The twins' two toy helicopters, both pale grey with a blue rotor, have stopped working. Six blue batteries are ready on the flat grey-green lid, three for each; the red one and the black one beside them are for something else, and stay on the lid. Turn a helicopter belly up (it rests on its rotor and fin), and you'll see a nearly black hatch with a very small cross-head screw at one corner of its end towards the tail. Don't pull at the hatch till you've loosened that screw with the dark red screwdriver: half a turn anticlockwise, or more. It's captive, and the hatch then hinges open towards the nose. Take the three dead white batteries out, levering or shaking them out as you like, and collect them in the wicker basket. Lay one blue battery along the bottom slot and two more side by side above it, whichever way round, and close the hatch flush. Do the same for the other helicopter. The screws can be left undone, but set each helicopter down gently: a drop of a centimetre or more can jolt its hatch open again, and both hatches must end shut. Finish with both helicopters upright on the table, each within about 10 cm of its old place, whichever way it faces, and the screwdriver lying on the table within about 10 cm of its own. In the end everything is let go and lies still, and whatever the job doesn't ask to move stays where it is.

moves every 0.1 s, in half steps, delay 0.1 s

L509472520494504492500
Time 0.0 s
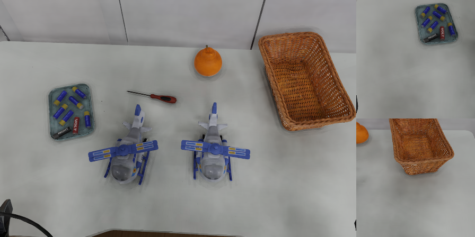C561 R576618273503545589600499497100 L417628280490563577599500512100

L518444537485508487500
L535420567479510481493
L544412586477512479493
L561420605477512481492
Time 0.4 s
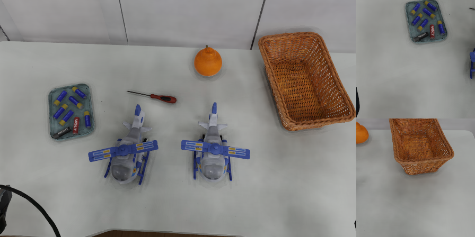C561 R576618273503545589600499497100 L421618287499573569600495508093

L579430619477512479500
L592450624477508485494
L604464626477506487500
L619484619480506491495
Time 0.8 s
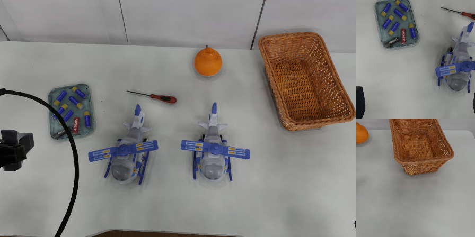C561 R576618273503545589600499497100 L435610306510583555599487502086

L625498615482506493500
L635516602482506495495
L638528594484504495500
L644542578484504497495
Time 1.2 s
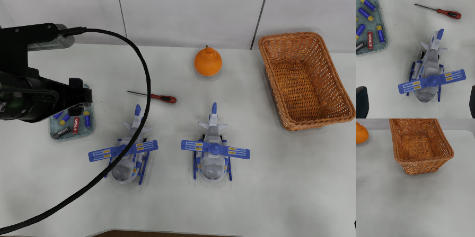C561 R576618273503545589600499497100 L456614323513590542599486500080

L645548568486504499500
L644560554488504501500
L644570544488504501500
L643580530488502503495
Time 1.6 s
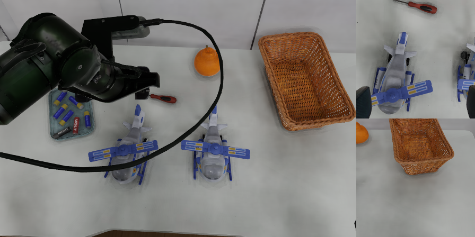C561 R576618273503545589600499497100 L479625332513594532599487499077

L641584520490502502495
L636590506492502502495
L632596498492504502500
L626598488492504504500
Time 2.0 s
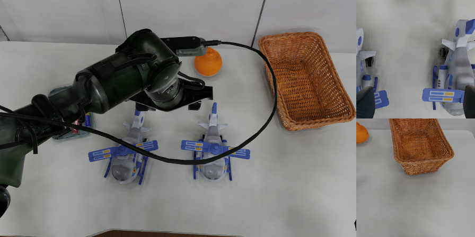C561 R576618273503545589600499497100 L500642334509597524600491497070

L621600481494502504500
L599588478496502504500
L579574477496500502500
L548540488
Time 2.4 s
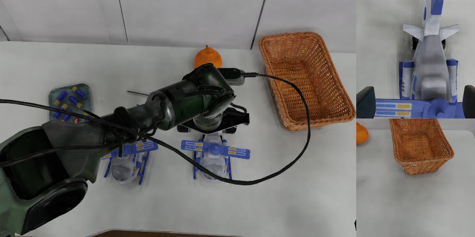C561 R576618273503545589600499497100 L516659329505598519600496495070

L526512499
L514494503
L512488505504500496500
L510490504
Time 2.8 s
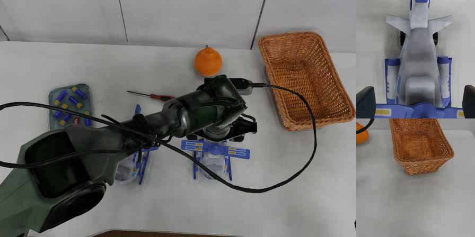C561 R576618273503545589600499497100 L519662329505598518600496496070

L508492504
L506494502
L506496502
L504496502
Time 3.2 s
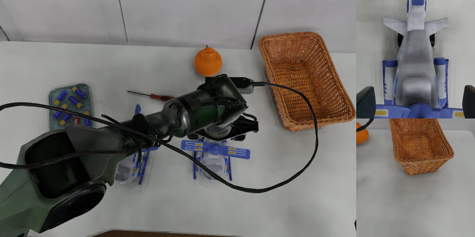C561 R576618273503545589600499497100 L519661329506598519600495496070

hold
hold
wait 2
L500522504500500504500
L502546508498500508500
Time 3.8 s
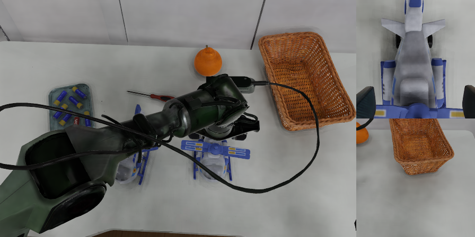C561 R576618273503545589600499497100 L520661329506598520600495496070

L503570512497498512500
L503582512495498514500
L500568510494498510500
L496552508496500508500
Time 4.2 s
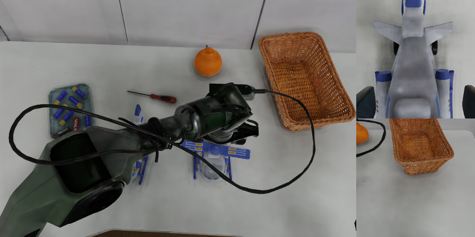C561 R576618273503545589600499497100 L521673331500598518600501496070

L494536508
L496530508
L496522506
L494514502
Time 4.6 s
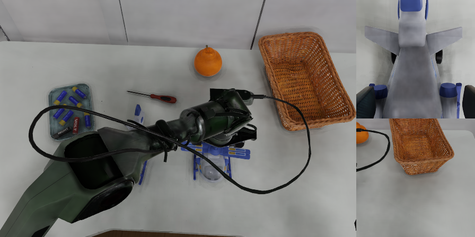C561 R576618273503545589600499497100 L521677332499598518600502496070

L494510498
L494508498
L494508498498498502460
L494508498498498502460
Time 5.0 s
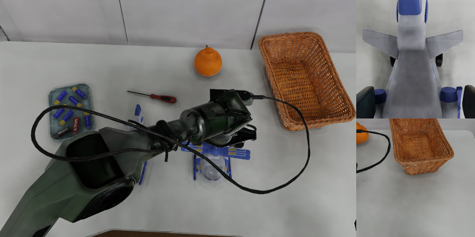C561 R576618273503545589600499497100 L521677332499598518600502496057

L494506498498498502460
L496506498498500500460
L496506498498500500460
L496506498498500500460
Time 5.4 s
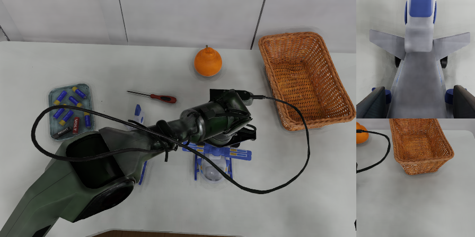C561 R576618273503545589600499497100 L521677332499598518600502496053

L496506498
L496504498
L498504498
L498504496
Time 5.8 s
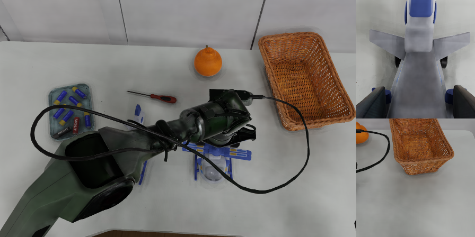C561 R576618273503545589600499497100 L521677332499598518600502496053

L498504498
L498504498
L498504498
L498504498
L498504498
L498504498
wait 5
R476498505495494516495 L498474502
R452496512489488530495 L498444504502500498490
R425490517482482549491 L501424522516518491490
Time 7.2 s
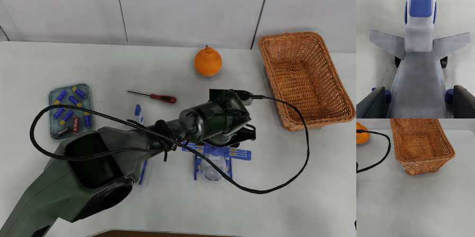C561 R574617273499546589600505499096 L520677332499599517600502495053

R409486518477478559493 L504404540529532483490
R401480516473478565489 L509382558543548476490
R397476515469478565492 L519362573555556470490
R398472512467480566489 L517354571561560469490
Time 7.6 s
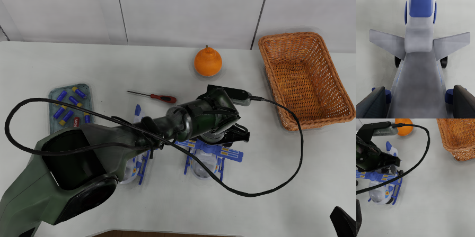C561 R559614276472552581592538507082 L517670335508596526596499474053

R398468510465480566493 L515350563563562471490
R400464506461482564490 L512350550565560475490
R402458506459484564493 L512346538567560477490
R406452508459484562489 L507344526567558479490
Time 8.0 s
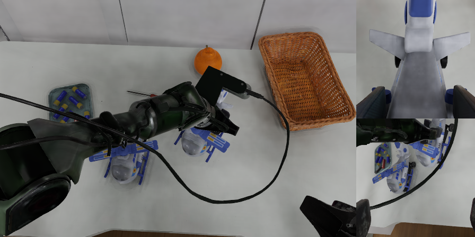C561 R543608277446552566572569505069 L515657342528586544582502443053

R406450508457484560493 L507342514569558479490
R410448508454486558490 L504342502571556479490
R412446508453486558493 L502342490573556479490
R420444511452488556490 L499344476575554481490
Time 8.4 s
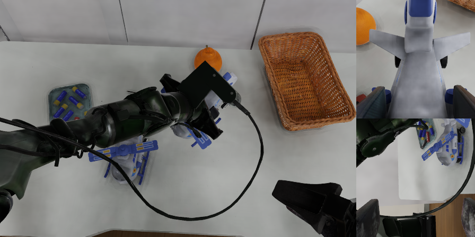C561 R529600278425545549546588490056 L513643341547570554561518423053

R425440515452490554493 L499344466575554481490
R438448513460490544493 L496346452577552481490
R450460508466492536500 L493348440577550481490
R470476505479494521500 L487352427581548480490
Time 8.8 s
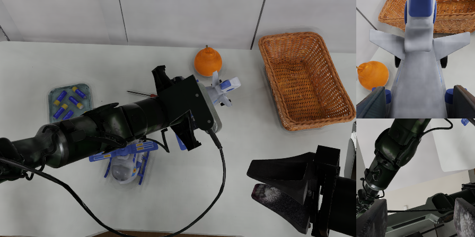C561 R519591281413533537523593470046 L510630334566549557538543418053

R484488501488496511500 L482356417581546478490
R492494500496496504500 L478362405581544476490
R494498500 L475366395581544474490
R494498500 L471374385581540474490
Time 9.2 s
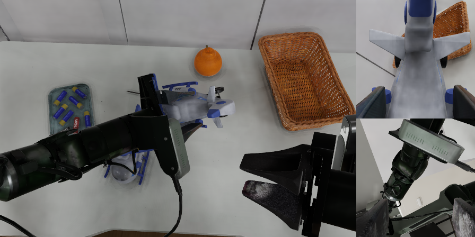C561 R517590281412531535519592467046 L505619320581527552522569431053

R496498500 L469380377581538472490
L471392389571532473490
L476402403561528473490
L485418439543518478490
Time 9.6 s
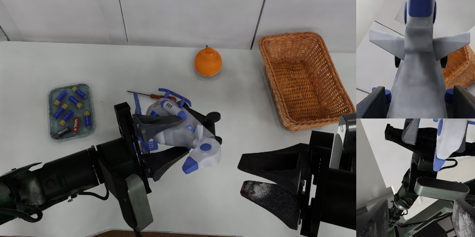C561 R517590281411531533520592467046 L499611303591505541516587453053

L494428464527512481490
L499436484517506483490
L502438490513506485490
L502440490513506485490
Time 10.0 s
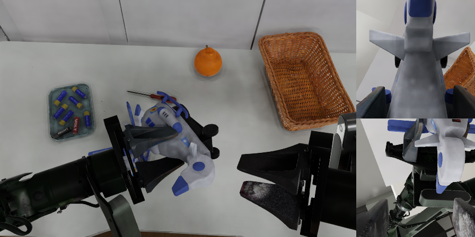C561 R517589280411531533520592467046 L498610300592501539516589458053

L502438490513506483490
L504444490511504485490
L502460494508502490490
L500482500
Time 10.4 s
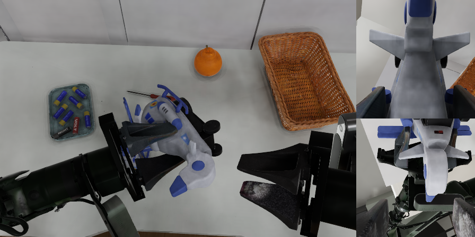C561 R517589281411531533520592467046 L498603299593494537521591464053

L500494502
hold
hold
hold
hold
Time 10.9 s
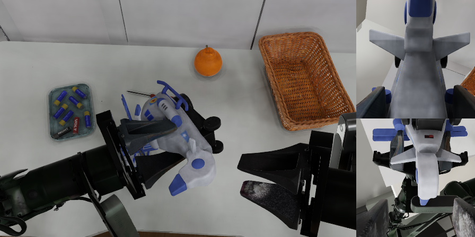C561 R517589281411531533520592467046 L498602299593493537521591464053

hold
hold
R489518515498504502500
R477534529498506504500
R460538536498506504500
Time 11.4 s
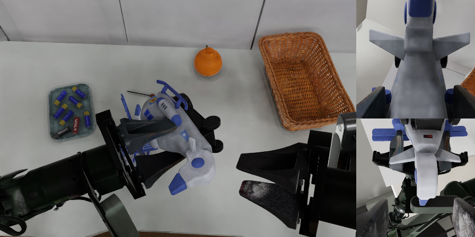C561 R515591282411530533519592466046 L498602299593493537522591464053

R450536538500506502500
R453524530500506500500
R461518526502506500500
R479512517
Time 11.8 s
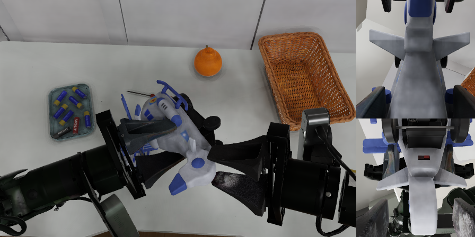C561 R507595286411529534517592465046 L498602299593493537522591464053

R492510510
R498508504
R500506502
R500506502500502498460
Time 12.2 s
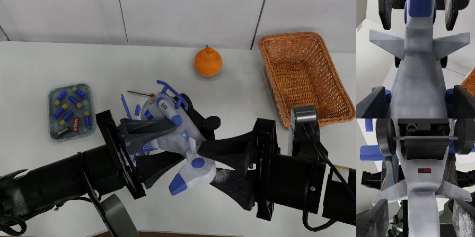C561 R506596288411530535517592465046 L498602299593493537522591464053

R500506502500502500460
R500506502500502500470
R502504502500502500485
R502504502500502498485
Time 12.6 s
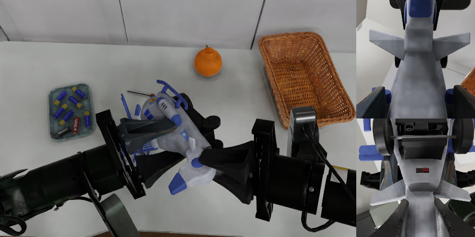C561 R506596288411530535517592465016 L498602299593493537522591464053

R502502502500500498485
hold
hold
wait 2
L502500498500500500515
